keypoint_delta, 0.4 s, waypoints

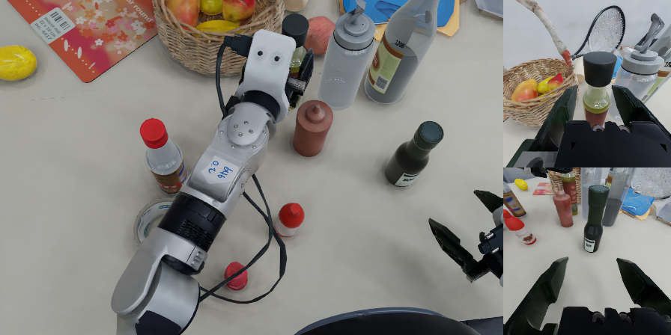R 259 587 178, -45 43 78, 87 0 49, 69. L 51 528 386, 35 20 91, 93 1 -36, 48. Camera 668, 0 93 38, 100 0 0

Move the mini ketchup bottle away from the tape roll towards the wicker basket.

R500500500496499498504500502 L434499359535514465538517491
